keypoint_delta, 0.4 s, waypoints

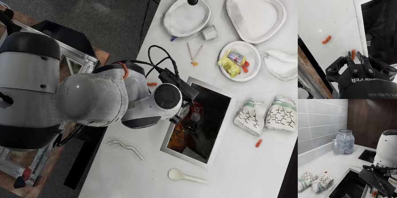R 47 1259 152, 0 100 0, 78 0 -63, 33. Camera 1271, 0 99 16, 100 0 0

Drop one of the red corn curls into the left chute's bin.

R499499499517500486481500515
